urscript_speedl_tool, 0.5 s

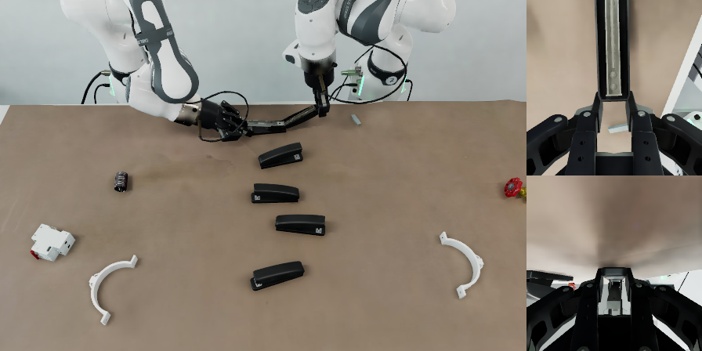R -29 876 785, 84 54 9, -11 0 99, 29. L 174 821 811, 17 98 4, -11 -2 99, 26. Camera 891, 1 81 58, 100 -2 0

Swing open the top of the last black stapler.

speedl(in_tool([0.001, -0.002, -0.001, 0.00, 0.00, 0.00]), a=5) # right
rq_move(254) # right
speedl(in_tool([0.001, 0.000, 0.023, 0.00, -0.06, 0.01]), a=5) # left
rq_move(63) # left
